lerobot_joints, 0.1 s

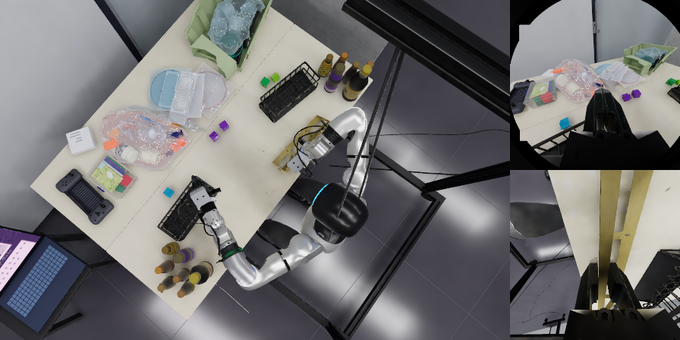R joints -92 -72 91 -47 77 71 -1, 195 -155 54, 18 -2 -98, 98 -8 18, 10. L joints -77 83 -79 0 -93 -2 -2, 420 174 209, 90 -39 -20, -40 -92 0, 0. Camera 157 174 1410, 10 -12 -99, -78 -62 0
{"right_j1.pos": -92.5, "right_j2.pos": -72.2, "right_j3.pos": 91.3, "right_j4.pos": -46.8, "right_j5.pos": 76.7, "right_j6.pos": 71.4, "right_j7.pos": -0.6, "right_grip.pos": 12, "left_j1.pos": -76.9, "left_j2.pos": 83.0, "left_j3.pos": -78.5, "left_j4.pos": -0.2, "left_j5.pos": -93.1, "left_j6.pos": -1.5, "left_j7.pos": -2.0, "left_grip.pos": 0}

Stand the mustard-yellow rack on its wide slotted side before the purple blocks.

{"right_j1.pos": -95.1, "right_j2.pos": -73.6, "right_j3.pos": 90.1, "right_j4.pos": -47.9, "right_j5.pos": 78.4, "right_j6.pos": 72.8, "right_j7.pos": 1.4, "right_grip.pos": 0, "left_j1.pos": -76.9, "left_j2.pos": 83.0, "left_j3.pos": -78.5, "left_j4.pos": -0.2, "left_j5.pos": -93.1, "left_j6.pos": -1.5, "left_j7.pos": -2.0, "left_grip.pos": 0}
